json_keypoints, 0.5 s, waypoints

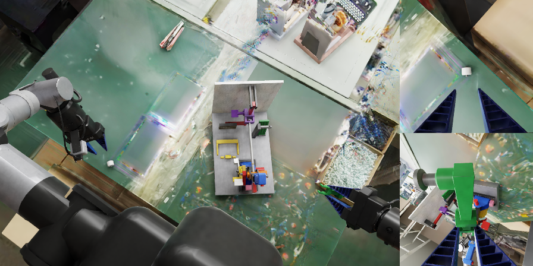R 397 -238 206, 20 73 -65, -84 -21 -50, 25. L 146 443 69, -21 -49 -85, -73 65 -20, 39. Camera 118 25 1130, 24 15 -96, 53 -85 0
{"right": {"points": [372.1, -326.2, 283.8, 415.5, -233.7, 217.1, 377.8, -243.0, 194.7]}, "left": {"points": [170.7, 501.6, 171.1, 124.4, 462.1, 63.7, 167.2, 423.9, 75.2]}}

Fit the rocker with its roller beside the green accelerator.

{"right": {"points": [372.2, -325.9, 283.8, 405.2, -235.9, 210.9, 388.3, -240.1, 200.9]}, "left": {"points": [148.6, 470.7, 124.3, 105.8, 429.1, 16.0, 152.6, 394.0, 27.4]}}
